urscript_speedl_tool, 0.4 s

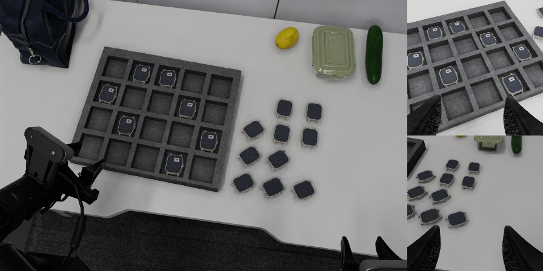R 265 695 67, 3 54 84, 100 -4 -1, 47. L -210 702 225, 42 65 63, 83 1 -56, 49. Camera 936, 0 93 36, 100 0 0

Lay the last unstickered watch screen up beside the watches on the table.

halt
